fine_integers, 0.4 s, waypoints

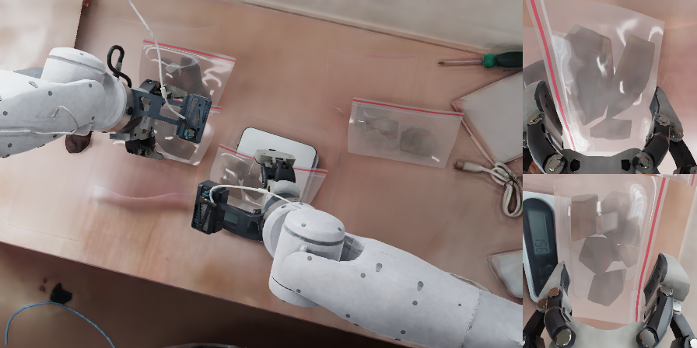R 425 69 68, 55 36 -76, 81 1 59, 91. L 489 246 37, 26 -36 -90, -96 1 -28, 103. Camera 131 0 1043, 30 8 -95, 25 -97 0
42526,6862,6775,18352,20896,10006,9125,48866,24627,3716,20569,-21898,6976,10274

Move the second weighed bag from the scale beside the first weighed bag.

42479,6982,5577,18362,20918,9999,5132,48913,24606,2577,20558,-21892,6988,6317
